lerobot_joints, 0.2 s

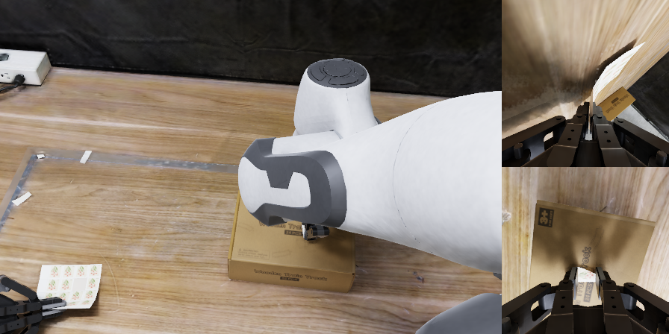R joints 23 28 -5 -112 3 140 52, 593 -63 92, 1 -1 -100, -99 -15 -1, 21. L joints 30 32 7 -136 -80 109 -13, 436 338 30, 47 -78 -41, 75 12 65, 2. Camera 126 -1 804, 63 5 -77, 10 -100 1
{"right_j1.pos": 22.7, "right_j2.pos": 28.1, "right_j3.pos": -5.5, "right_j4.pos": -111.6, "right_j5.pos": 3.1, "right_j6.pos": 139.6, "right_j7.pos": 51.9, "right_grip.pos": 25, "left_j1.pos": 30.0, "left_j2.pos": 32.0, "left_j3.pos": 7.5, "left_j4.pos": -135.6, "left_j5.pos": -80.4, "left_j6.pos": 108.7, "left_j7.pos": -12.9, "left_grip.pos": 2}

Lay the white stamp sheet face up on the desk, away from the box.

{"right_j1.pos": 22.4, "right_j2.pos": 28.4, "right_j3.pos": -5.2, "right_j4.pos": -111.4, "right_j5.pos": 3.4, "right_j6.pos": 139.7, "right_j7.pos": 51.6, "right_grip.pos": 0, "left_j1.pos": 30.0, "left_j2.pos": 31.8, "left_j3.pos": 7.5, "left_j4.pos": -135.7, "left_j5.pos": -80.3, "left_j6.pos": 108.3, "left_j7.pos": -13.2, "left_grip.pos": 0}
